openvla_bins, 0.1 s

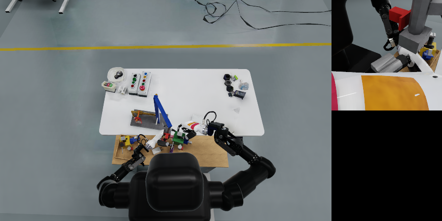R 80 148 1052, -77 61 17, -52 -76 38, 20, tips -70 114 181, -80 164 200, -69 120 144, -87 119 134, -108 124 126. L 54 177 1119, 94 18 -29, 29 -86 43, 78, tips -1 122 175, -1 219 179, 17 144 132, 32 153 122, 53 161 116. Camera 1237, -1 -44 -90

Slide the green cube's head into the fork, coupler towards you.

128 128 128 128 128 128 0 128 128 128 128 128 128 128 128 128 128 128 128 128 128 128 129 128 128 128 128 128 223 128 128 128 128 128 128 128 128 128 128 128 128 128 128 128
